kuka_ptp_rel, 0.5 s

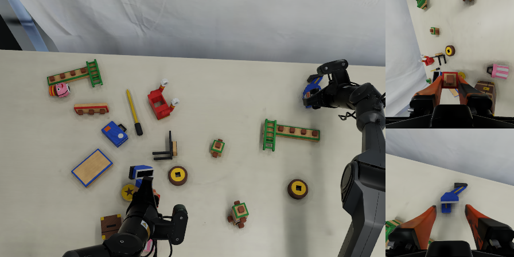R joints -22 141 -110 32 38 -54, 586 -380 69, 58 18 -80, 31 -95 0, 67. L joints -71 84 -44 52 45 -4, 231 67 144, 66 -6 -75, -73 14 -66, 31. Camera -17 -42 989, 46 2 -89, 4 -100 0

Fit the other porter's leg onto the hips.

R: PTP_REL {A1 0.85, A2 5.19, A3 -5.15, A4 -0.64, A5 -0.38, A6 0.46}
R: GRIP(67.8)
L: GRIP(0.0)
